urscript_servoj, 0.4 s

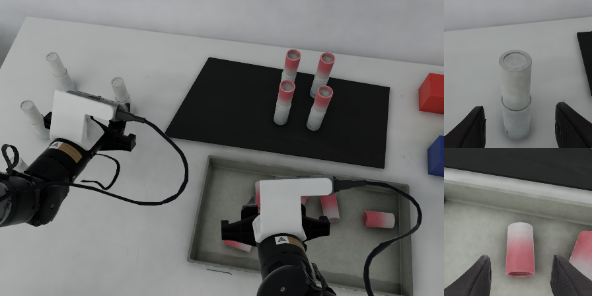R joints 52 104 -48 84 -29 -55, 334 -40 63, 74 15 -66, 21 -98 0, 38. L joints -8 108 -39 2 -42 -6, 453 236 74, 91 -12 -39, -13 -99 1, 44. Camera 91 -12 681, 47 8 -88, 17 -99 0
servoj([0.9139, 1.8118, -0.8378, 1.4694, -0.5034, -0.9666]) # right
rq_move(147) # right
servoj([-0.1441, 1.8899, -0.6841, 0.0427, -0.7342, -0.0960]) # left
rq_move(129) # left

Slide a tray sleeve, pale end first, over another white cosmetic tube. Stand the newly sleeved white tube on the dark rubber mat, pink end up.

servoj([0.8727, 1.9433, -0.8775, 1.2672, -0.4971, -0.7691]) # right
rq_move(145) # right
servoj([-0.1444, 2.0510, -0.8114, 0.0350, -0.7684, -0.0913]) # left
rq_move(128) # left
